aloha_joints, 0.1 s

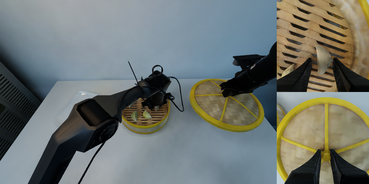R joints -6 85 -70 4 61 -13, 333 -316 194, 31 4 -95, 10 -100 -1, 18. L joints -44 139 -120 8 64 -66, 398 -54 40, 23 -1 -97, 31 -95 8, 41. Camera 17 15 549, 69 3 -73, -1 -100 -4
[-0.767, 2.417, -2.093, 0.142, 1.113, -1.152, 0.41, -0.113, 1.483, -1.213, 0.071, 1.068, -0.233, 0.18]

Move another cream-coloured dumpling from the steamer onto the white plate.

[-0.764, 2.433, -2.095, 0.145, 1.085, -1.165, 0.36, -0.113, 1.483, -1.213, 0.071, 1.068, -0.233, 0.00]
